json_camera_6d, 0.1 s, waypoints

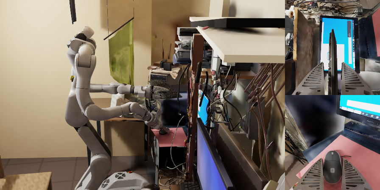R 160 256 1962, 51 44 74, 72 24 -65, 59. L 176 -7 1983, 98 12 -15, -7 94 33, 54. Camera 938, 0 -94 -34
{"right": {"position": [0.160, 0.256, 1.962], "rotation": [0.460, -0.866, 0.197, 0.723, 0.237, -0.649], "gripper": 0.059}, "left": {"position": [0.176, -0.007, 1.983], "rotation": [-0.182, 0.309, -0.933, -0.065, 0.943, 0.325], "gripper": 0.054}}

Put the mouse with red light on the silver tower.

{"right": {"position": [0.158, 0.254, 1.961], "rotation": [0.460, -0.866, 0.195, 0.722, 0.237, -0.650], "gripper": 0.053}, "left": {"position": [0.176, -0.007, 1.983], "rotation": [-0.185, 0.305, -0.934, -0.064, 0.945, 0.321], "gripper": 0.056}}
